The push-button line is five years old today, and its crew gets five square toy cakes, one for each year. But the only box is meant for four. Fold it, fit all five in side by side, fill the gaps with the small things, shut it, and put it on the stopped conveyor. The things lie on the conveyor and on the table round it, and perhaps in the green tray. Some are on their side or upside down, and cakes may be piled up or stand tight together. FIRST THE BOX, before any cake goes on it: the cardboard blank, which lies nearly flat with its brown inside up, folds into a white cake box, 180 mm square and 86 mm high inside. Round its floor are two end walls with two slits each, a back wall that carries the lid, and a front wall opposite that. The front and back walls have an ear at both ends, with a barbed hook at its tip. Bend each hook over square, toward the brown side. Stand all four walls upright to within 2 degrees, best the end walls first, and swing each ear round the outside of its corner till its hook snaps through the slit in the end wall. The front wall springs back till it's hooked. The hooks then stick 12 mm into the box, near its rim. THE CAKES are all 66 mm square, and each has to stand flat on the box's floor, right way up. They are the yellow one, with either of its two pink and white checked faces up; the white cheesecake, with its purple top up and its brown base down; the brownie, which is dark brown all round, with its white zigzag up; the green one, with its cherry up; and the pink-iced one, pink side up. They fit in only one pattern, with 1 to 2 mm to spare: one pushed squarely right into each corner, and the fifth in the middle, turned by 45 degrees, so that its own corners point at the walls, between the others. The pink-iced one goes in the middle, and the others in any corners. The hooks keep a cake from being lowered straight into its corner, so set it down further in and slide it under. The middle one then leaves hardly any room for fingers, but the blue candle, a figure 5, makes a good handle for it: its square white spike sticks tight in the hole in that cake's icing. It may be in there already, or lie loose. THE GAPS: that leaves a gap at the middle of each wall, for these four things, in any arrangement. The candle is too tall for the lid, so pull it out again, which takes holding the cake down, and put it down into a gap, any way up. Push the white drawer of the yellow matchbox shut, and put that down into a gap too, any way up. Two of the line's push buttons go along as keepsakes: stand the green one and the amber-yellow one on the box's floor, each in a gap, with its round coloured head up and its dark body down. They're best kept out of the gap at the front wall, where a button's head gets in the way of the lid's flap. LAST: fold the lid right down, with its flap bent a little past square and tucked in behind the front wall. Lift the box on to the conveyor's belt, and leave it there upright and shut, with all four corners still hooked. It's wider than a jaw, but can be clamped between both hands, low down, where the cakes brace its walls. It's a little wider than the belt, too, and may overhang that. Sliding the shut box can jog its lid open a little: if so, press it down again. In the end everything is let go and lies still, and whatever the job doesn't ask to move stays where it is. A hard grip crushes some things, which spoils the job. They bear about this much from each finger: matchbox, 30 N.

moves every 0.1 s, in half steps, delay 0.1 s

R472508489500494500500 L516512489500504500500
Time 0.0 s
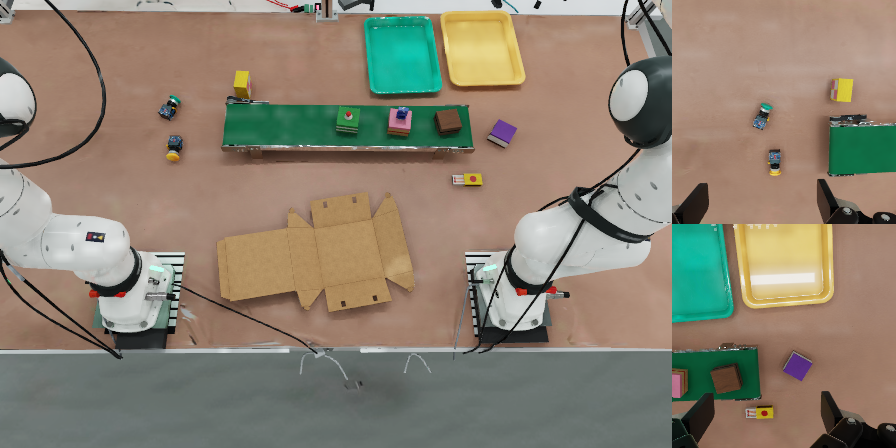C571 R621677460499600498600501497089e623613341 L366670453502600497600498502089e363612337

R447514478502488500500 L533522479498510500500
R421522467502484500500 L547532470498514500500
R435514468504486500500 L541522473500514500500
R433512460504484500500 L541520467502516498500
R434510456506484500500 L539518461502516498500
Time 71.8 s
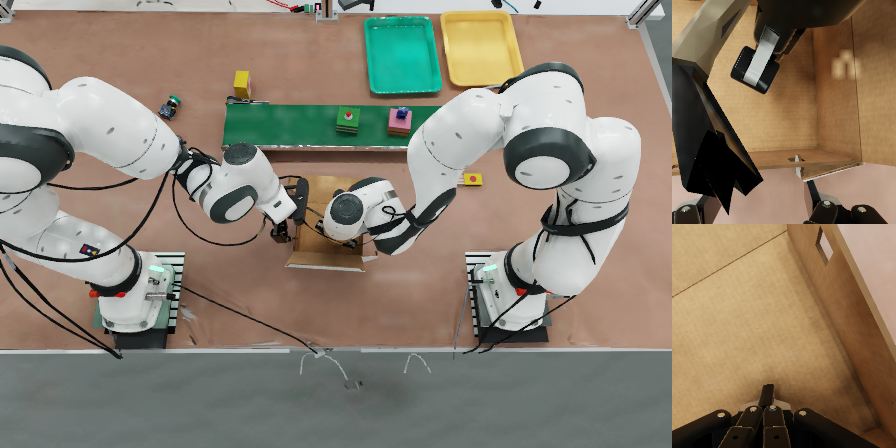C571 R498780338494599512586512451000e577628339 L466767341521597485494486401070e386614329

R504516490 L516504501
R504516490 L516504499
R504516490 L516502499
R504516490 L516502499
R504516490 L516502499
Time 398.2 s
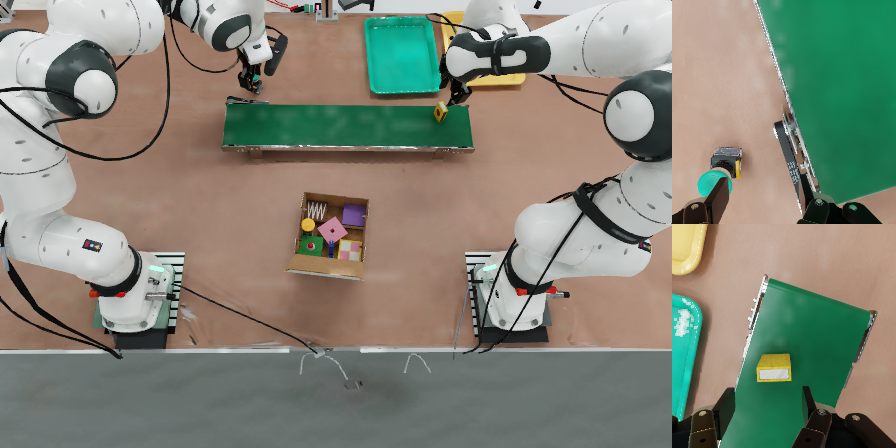C571 R579738436500600501532501405060e619612340 L431750459489599503470499404062e380634365

L496508558495504484500
L500506554494506486500
L500504550494506486500
L503504542494504488500
L503504536494504488500
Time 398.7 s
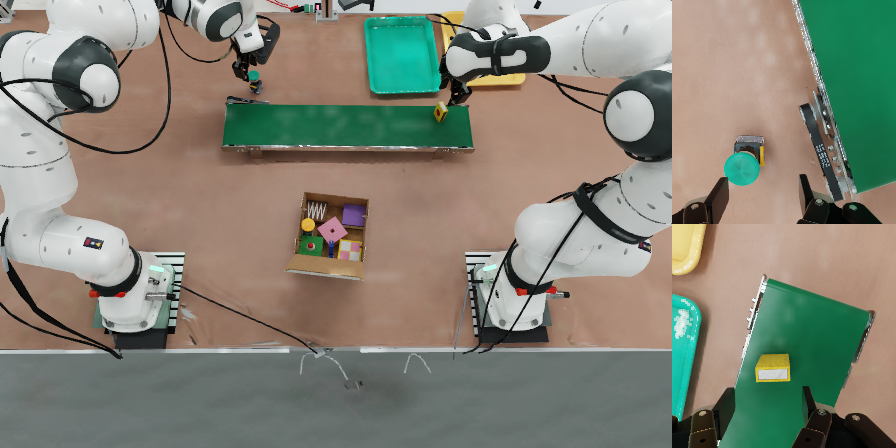C571 R579738436500600501532501405060e619612340 L428751467493600503469500405062e378638369

L503504530494504488500
L503502528492504490500
L503502528492504490500
L503502526492504490500
L505502520492504490500
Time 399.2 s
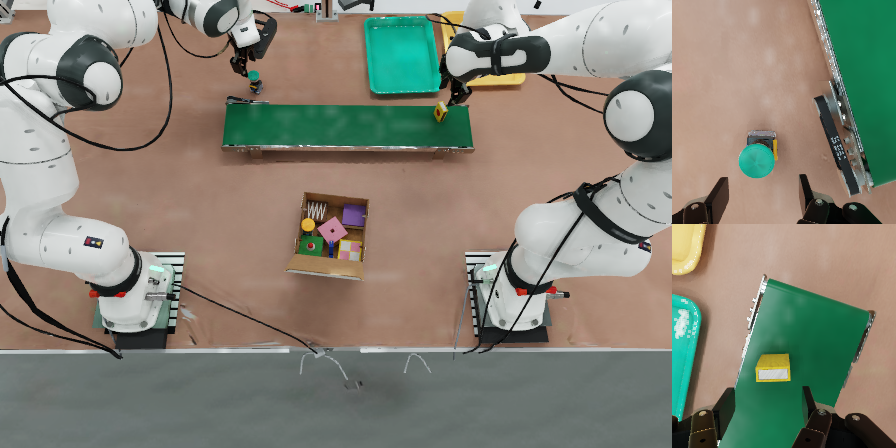C571 R579738436500600501532501405060e619612340 L427751471496600503469501405062e377640371

L506502512492504492500
L508500508492504492500
L508498504492504492500
L508498504492502494500
L508498504492502494500
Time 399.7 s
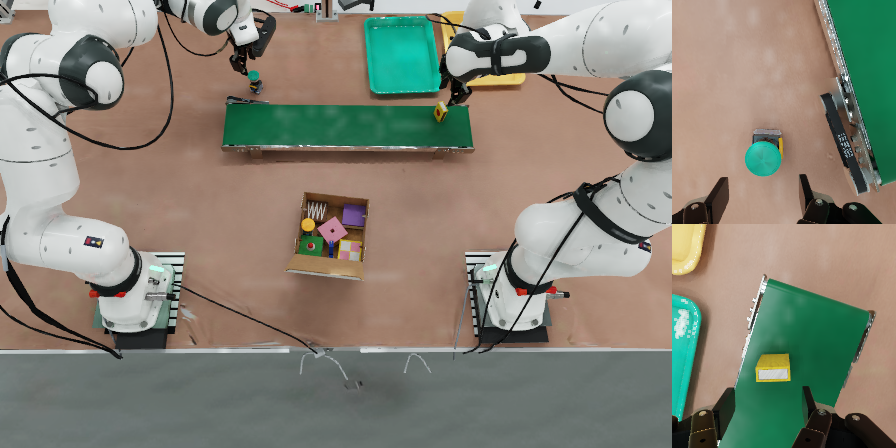C571 R579738436500600501532501405060e619612340 L427752472497600502468501405062e377641372

L506500506494502494500
L504502506
L502504502
hold
hold
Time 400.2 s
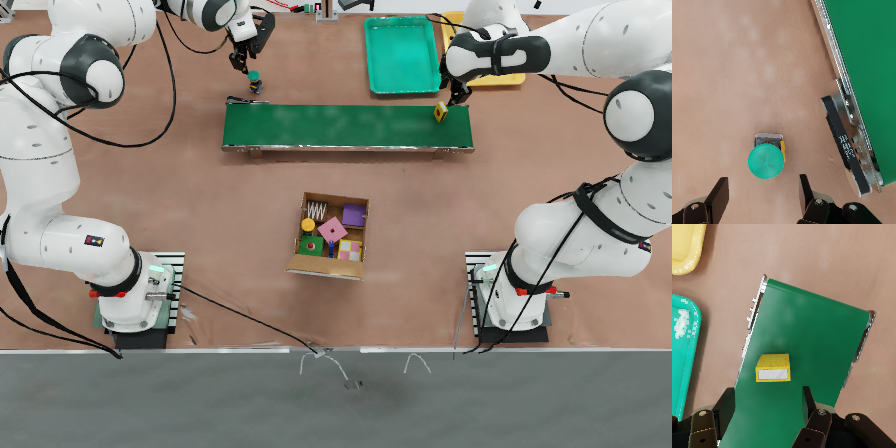C571 R579738436500600501532501405060e619612340 L428752473500600499467499405062e376643373

L502496496
L500496498
L498496498
L496496498
L496498498
L496498498
L496498498
L498516498
L498534498
L498548498
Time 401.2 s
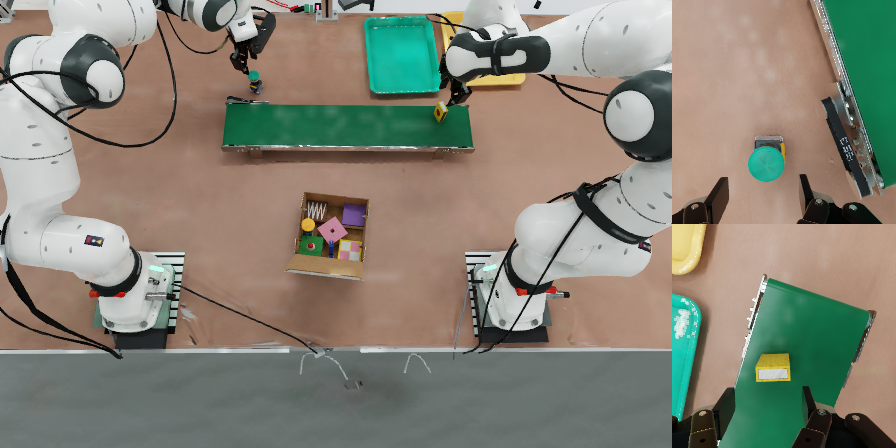C571 R579738436500600501532501405060e619612340 L428752473500600499467499406062e376644374

L500556500
L502554506
L502542510
L502534510506500502500
L502530512508500502500
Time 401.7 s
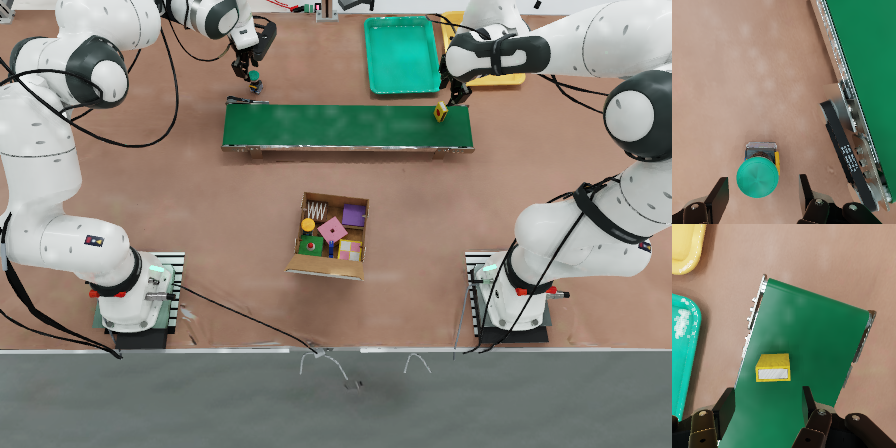C571 R579738436500600501532501405060e619612340 L428760472501600497467497406062e376646375

L502528512508500502500
L500530510508500504500
L500532510506500504500
L500532510506500504500
L500528510506500504500
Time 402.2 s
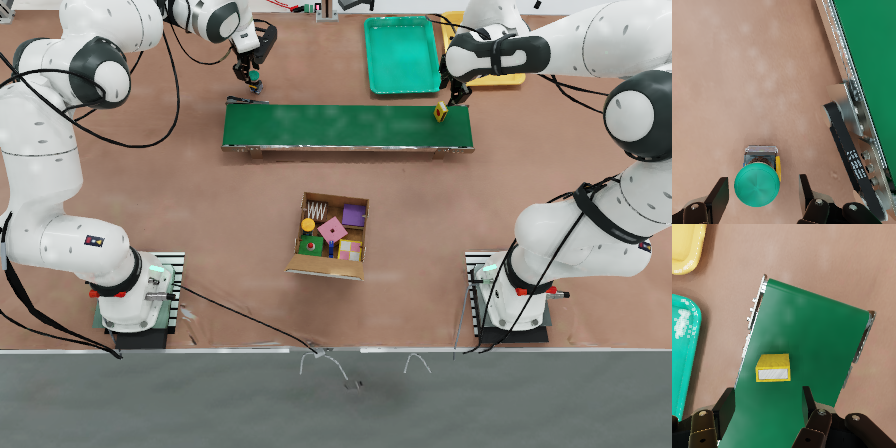C571 R579738436500600501532501405060e619612340 L428763471501600497467497406062e376647376

L500522512508500504500
L500516514508500504500
L500512514508500504500
L500512514508500504500
L500512514508500504500
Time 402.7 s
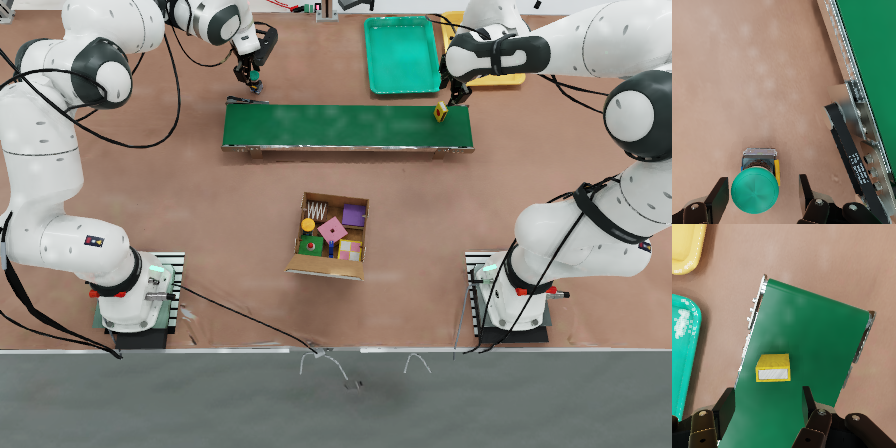C571 R579738436500600501532501405060e619612340 L429764472501600497467498406062e377648376

L498512510506500504500
L498510506
L498506504
hold
hold
